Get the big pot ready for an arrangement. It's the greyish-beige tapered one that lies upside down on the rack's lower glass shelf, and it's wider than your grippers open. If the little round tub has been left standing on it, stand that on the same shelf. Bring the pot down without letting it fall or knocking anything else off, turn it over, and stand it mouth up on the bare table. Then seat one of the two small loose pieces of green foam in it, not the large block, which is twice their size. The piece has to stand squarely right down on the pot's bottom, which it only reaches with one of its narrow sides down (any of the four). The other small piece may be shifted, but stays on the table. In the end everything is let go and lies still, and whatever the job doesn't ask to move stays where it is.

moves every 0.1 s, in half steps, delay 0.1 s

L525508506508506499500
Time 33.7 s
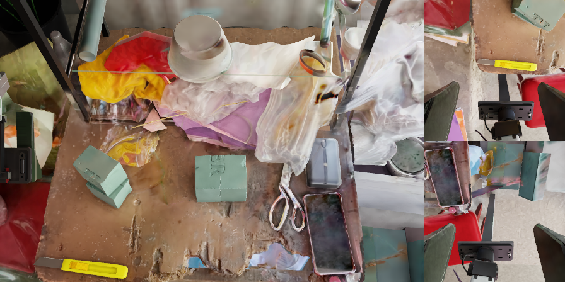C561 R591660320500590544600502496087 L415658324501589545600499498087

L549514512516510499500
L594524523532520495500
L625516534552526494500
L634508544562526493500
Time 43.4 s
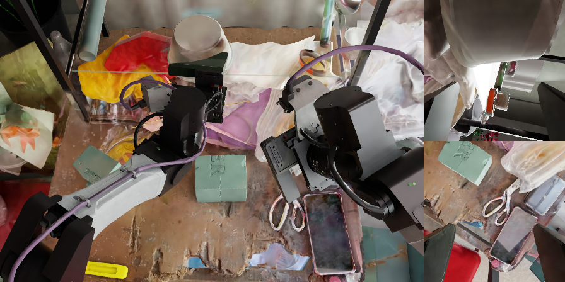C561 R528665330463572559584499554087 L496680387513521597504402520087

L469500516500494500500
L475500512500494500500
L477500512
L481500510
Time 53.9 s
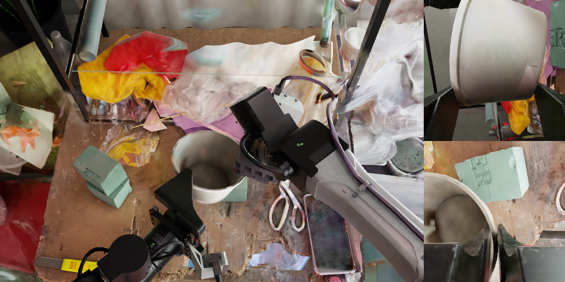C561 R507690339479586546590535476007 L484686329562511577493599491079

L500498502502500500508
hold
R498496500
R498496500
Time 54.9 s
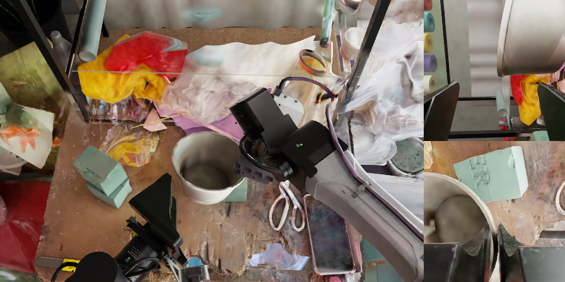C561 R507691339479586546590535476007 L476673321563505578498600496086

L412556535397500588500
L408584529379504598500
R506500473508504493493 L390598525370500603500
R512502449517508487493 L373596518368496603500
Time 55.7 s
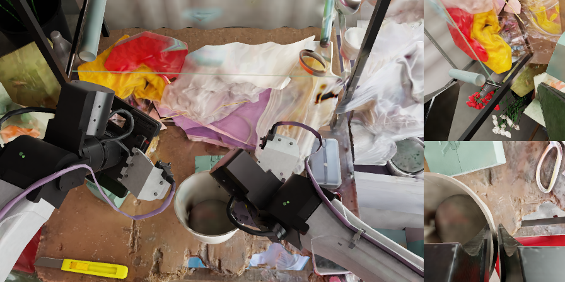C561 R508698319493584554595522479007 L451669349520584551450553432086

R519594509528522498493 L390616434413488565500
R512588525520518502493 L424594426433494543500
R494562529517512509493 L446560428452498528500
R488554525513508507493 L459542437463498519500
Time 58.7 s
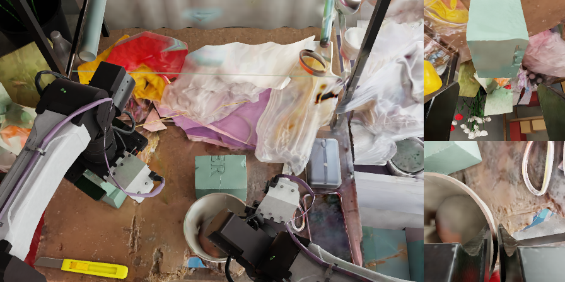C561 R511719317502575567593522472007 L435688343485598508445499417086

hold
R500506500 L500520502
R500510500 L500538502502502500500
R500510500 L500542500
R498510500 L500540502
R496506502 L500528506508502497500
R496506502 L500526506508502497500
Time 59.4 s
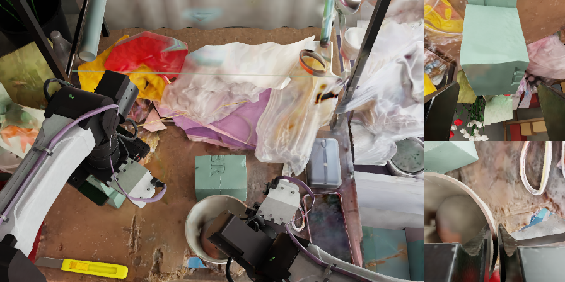C561 R512720317503575566594522472007 L435694342484599506444496417086

R496506502 L500520504508500497500
R498506500 L500512504508500497500
R500506500 L500510504508500497500
R500508500 L498512500506500498500
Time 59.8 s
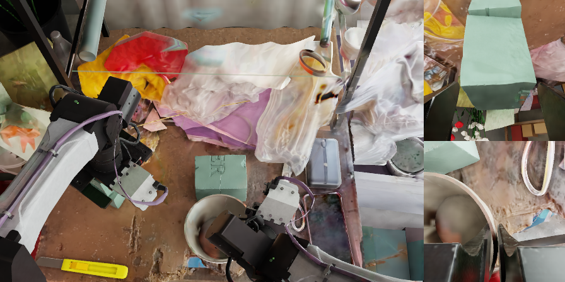C561 R511721317502574567593523472007 L435699343484599506444496417086

R500508500 L498514500506500498500
R500508500 L498514498506500498500
R502508500 L500506500506500498500
R502508498 L500500500506500498500
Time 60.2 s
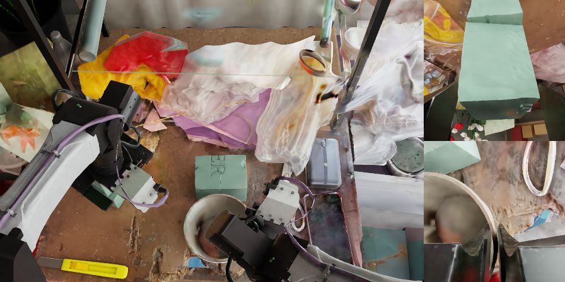C561 R511721317502574567593523472007 L435702343484599506444496417086

R502508498498498498540 L500496500506500498500
R502508498498498498540 L500496498506500498500
R502506498498498498538 L500496498
R500502500500498500509 L500496496
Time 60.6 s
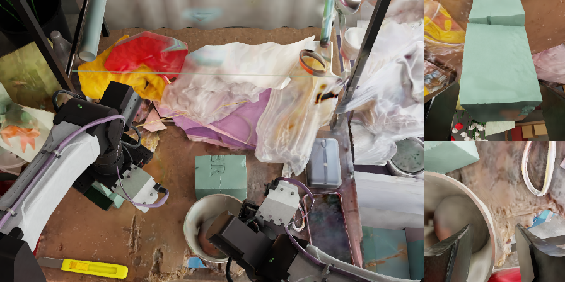C561 R511722317502574567593523472047 L435702343484599507444497417086

R500500500500500500505 L500494496
L500490498
L500490500
L500494500
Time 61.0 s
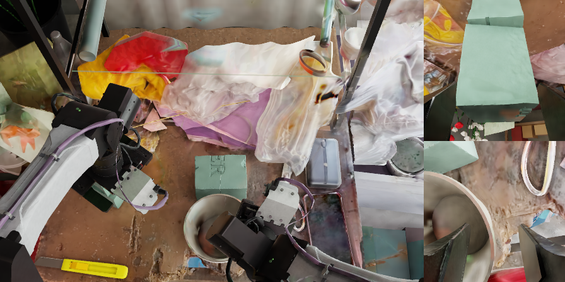C561 R511722317502574567593523472053 L435702342485598509444499417086

hold
hold
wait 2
L500502500500500500495
L500502500500500500495
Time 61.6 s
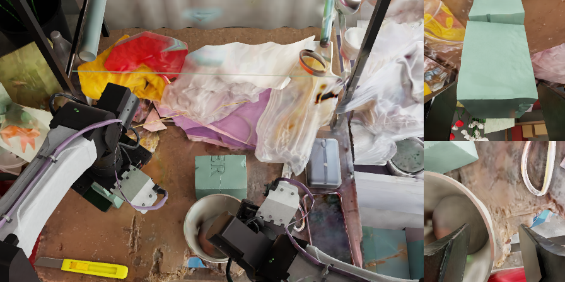C561 R511722317502574567593523472054 L435701343485598509444499417086

L500502500500500500492
L500500500500500500492
L500500502500500500492
L500500500500500500492
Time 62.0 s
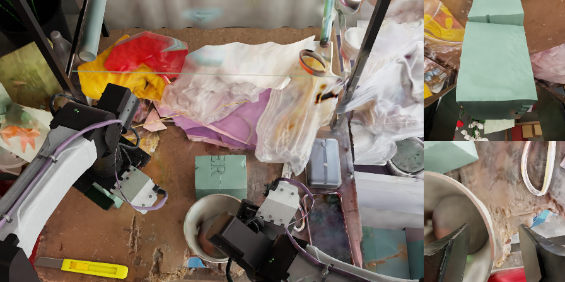C561 R511722317502574567593523472053 L435702342485598509444499417076

L500500500500500500492
L500500500500500500492
L500500500500500500492
L500500500500500500492
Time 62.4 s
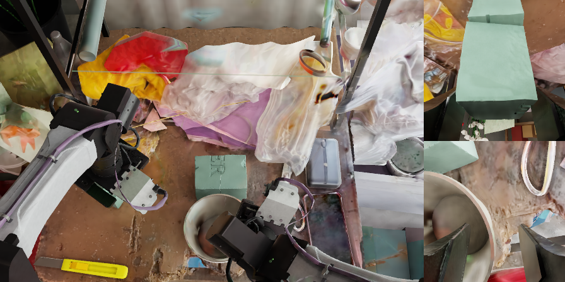C561 R512722317502574567593523472053 L435702342485598509444499417065

L500500500500500500492
L500500500500500500492
L500500500500500500492
L500500500500500500492
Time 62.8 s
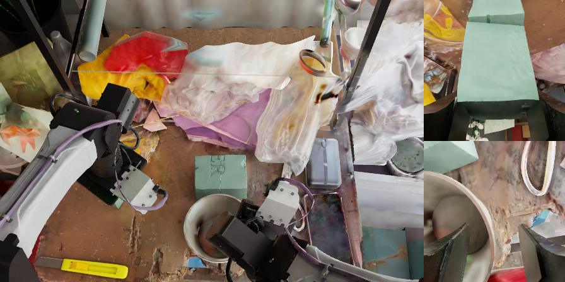C561 R512722317502574567593523472053 L435702342485598509444499417054

L500500500500500500492
L500500500500500500495
L500500500500500500495
R499478484 L500474500500500500506
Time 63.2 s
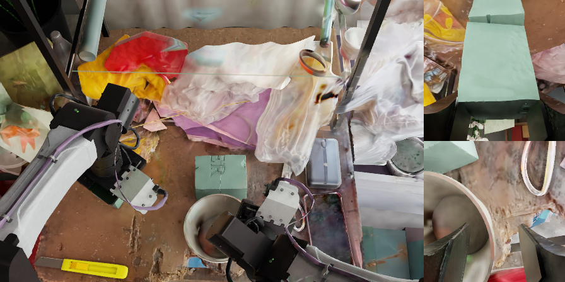C561 R512722317502574567593523472053 L435702342485598509444499417053

R499458468 L500448500
R500428448 L531432488500508500500
R503400438504500506500 L560428469498516500500
R552390450507504508500 L602456440492526503500
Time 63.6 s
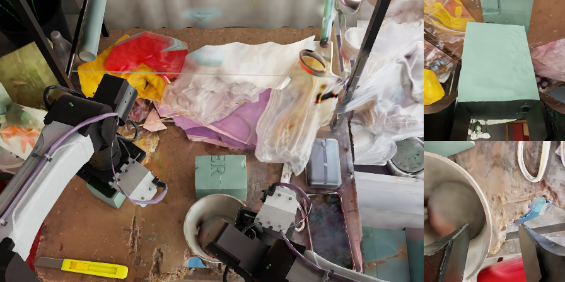C561 R511719312502576565594520474053 L437695344486598513443503418053

R604402466506506506500 L634474421492534505500
R651422476504506500500 L646486414494536502500
R677446478500506494500 L644488416496534502500
R671462476495500490500 L638490421496530502500
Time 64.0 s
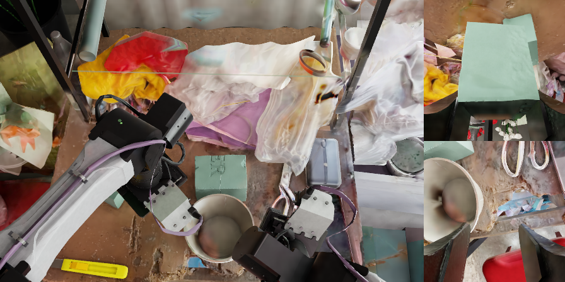C561 R524702307499573569592528472053 L460693335489598514426501433053

R654470472493494491500 L639490425496530502500
R616484471491488491500 L635502431496528504500
R584494471491486493500 L629520434493526509500
R540508475489484493500 L590554449493516511500
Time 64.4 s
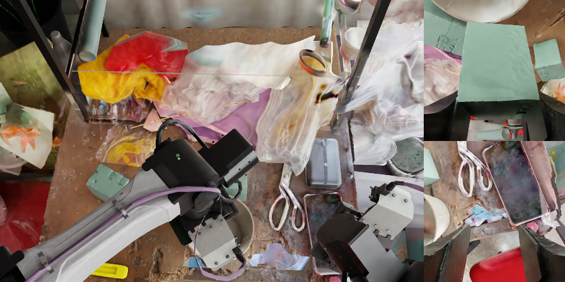C561 R548693306504572569591526468053 L484690324495598518413505451053

R514514479492486495500 L553576466493508511500
R501516482494488498500 L521582482495500508500
R499512486496492500500 L512584495
R497512488496492502500 L514562501
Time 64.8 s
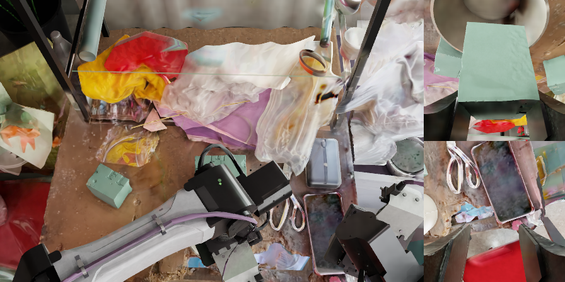C561 R552694305504574567593522470054 L492698318493598516410500457053

R497508490498494502500 L514540503
R497506492 L514526503
L510524499
L506524498
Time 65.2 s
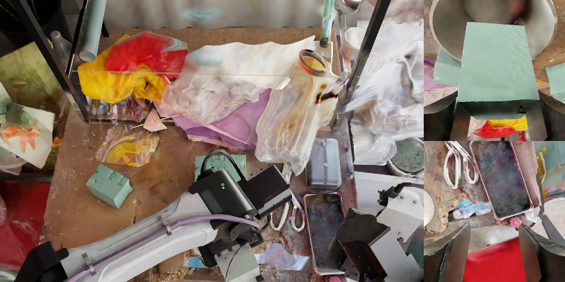C561 R552695303502575566594522472053 L493702318494598516410501457053

L504524496
L504520496
L502514496
R498498504 L502506496
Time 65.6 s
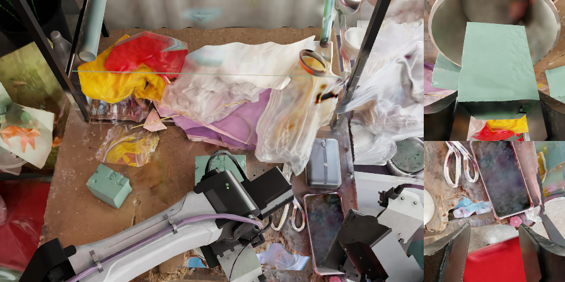C561 R552695303501575566594522473053 L493704318492599515410500456053

R498498504
R498498504
R498498502
hold
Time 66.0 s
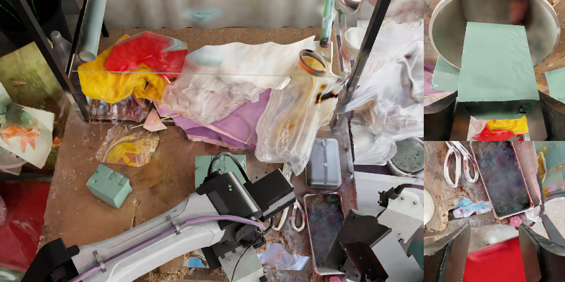C561 R552695303501575566594522473053 L494705318492599515411499455053

hold
R498498504
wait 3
L500504500
L502510498
L502512500
L504514500
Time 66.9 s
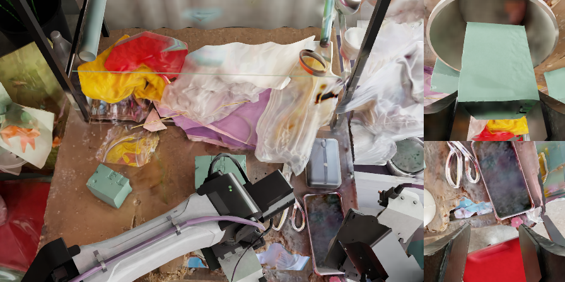C561 R552695303501575567593523473053 L494705318491599515410499455053

L506514502
L506514502
L508514501
L508516501
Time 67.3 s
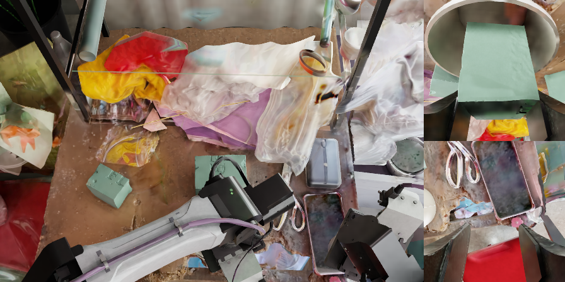C561 R552695303501574567593523473053 L494707317491599515410499456053

L506514502
L506516502
L506516502
L506516502
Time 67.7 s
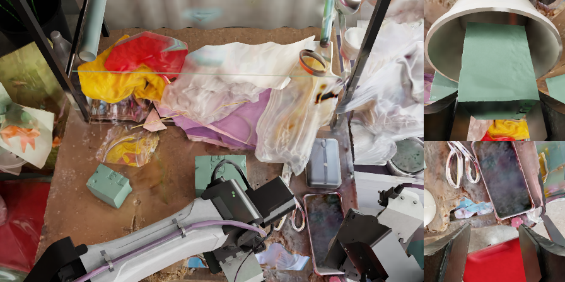C561 R552695303501574567593523473053 L494710317491599515410499456053

L506516502
L504518502
L504516502
L504518502
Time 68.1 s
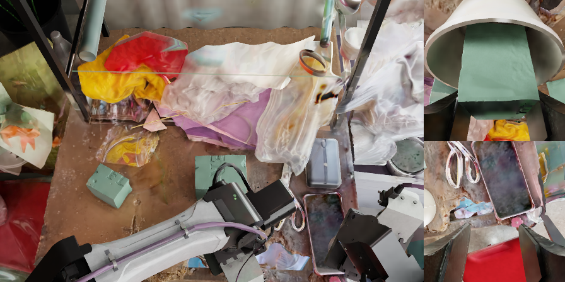C561 R552695303501575567593523473054 L494712317491599515410498456053

L506518504
L504518504
L504518504
L504518502
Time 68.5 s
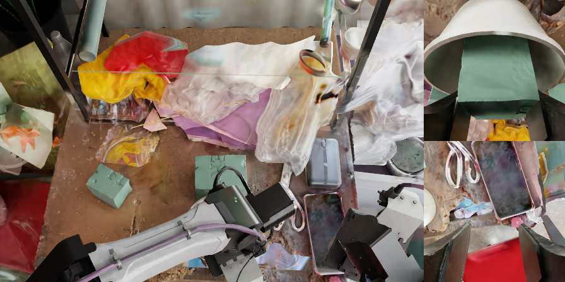C561 R552695303501575567593523473053 L494715317491599515410498456053

L504518504
L504518502
L504518504
L504518504
